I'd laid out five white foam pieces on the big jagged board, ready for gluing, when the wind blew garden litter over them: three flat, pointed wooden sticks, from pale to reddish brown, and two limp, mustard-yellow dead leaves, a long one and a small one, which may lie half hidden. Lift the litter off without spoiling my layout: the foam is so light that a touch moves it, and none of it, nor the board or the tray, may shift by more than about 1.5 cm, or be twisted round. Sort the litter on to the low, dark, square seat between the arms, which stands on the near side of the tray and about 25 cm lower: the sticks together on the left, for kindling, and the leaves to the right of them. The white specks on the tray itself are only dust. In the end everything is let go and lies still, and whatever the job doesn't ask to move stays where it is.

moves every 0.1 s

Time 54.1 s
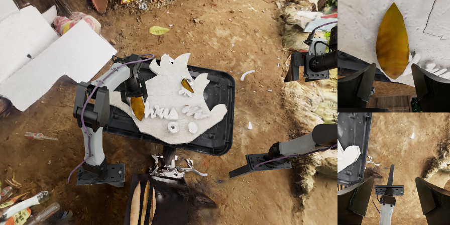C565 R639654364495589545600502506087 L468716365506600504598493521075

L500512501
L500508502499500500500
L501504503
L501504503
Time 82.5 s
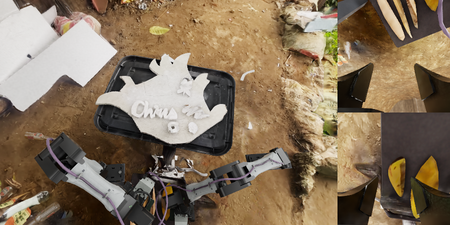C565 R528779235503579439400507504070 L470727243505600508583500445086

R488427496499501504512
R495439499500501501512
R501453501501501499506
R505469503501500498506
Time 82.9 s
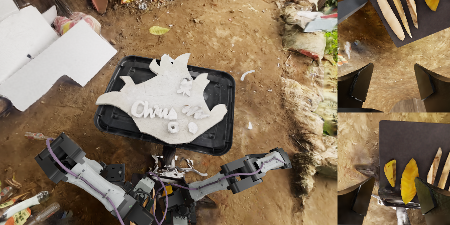C565 R524763233499578438400502504085 L470727243505600507583500445086

R507477503
R505482503
R502483501
R499483500
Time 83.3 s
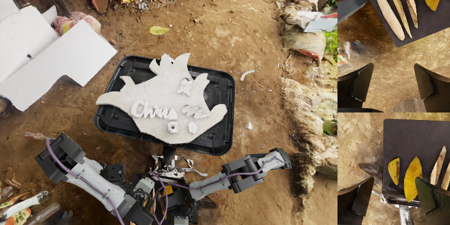C565 R526762234502579439400506504086 L470727243505600507583500445086

R498483500
R497483500
R497483500
R497485499
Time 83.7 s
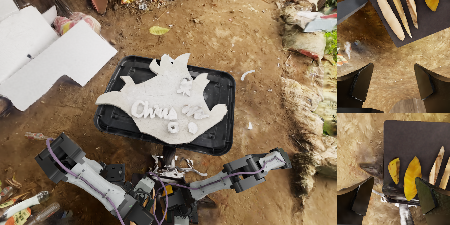C565 R526759234501579439400505504086 L470727243505600507583500445086

R499491499
R501498500
R503503502
R502504502
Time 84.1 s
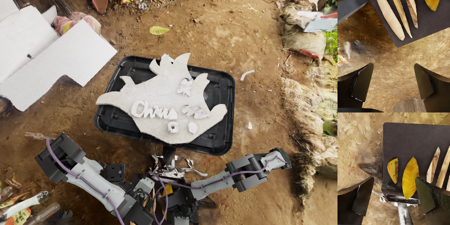C565 R525757234500579438400504504086 L470727243505600507583500445086

R501503501
R501503500
R501503500
R500503501
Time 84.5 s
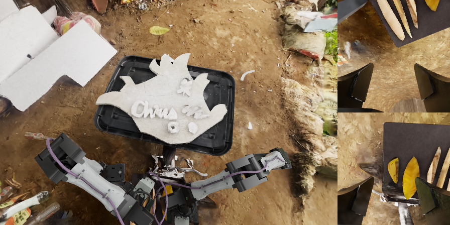C565 R525757234501579439400504504086 L470727243505600507583500445086

R500502500
R500502500
R500502500
R499502500
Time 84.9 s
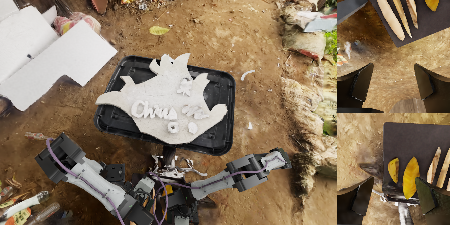C565 R525757234501579439400504504086 L470727243505600507583500445086

hold
hold
hold
hold
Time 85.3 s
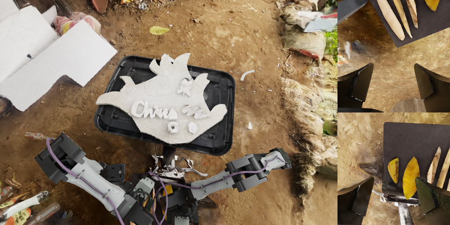C565 R525757234501579439400504504086 L470727243505600507583500445086

done
